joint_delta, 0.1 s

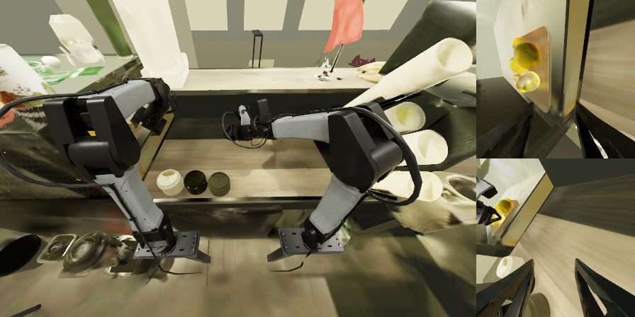R joints 26 101 66 -2 -28 18, 401 33 151, 43 73 -52, 53 -68 -51, 60. L joints 5 108 97 -63 -44 13, 399 399 192, 15 71 -69, 3 -70 -71, 60. Camera -82 7 553, 65 -1 -76, -2 -100 0

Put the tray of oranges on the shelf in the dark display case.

R500500500500500500501 L500503499500523504501
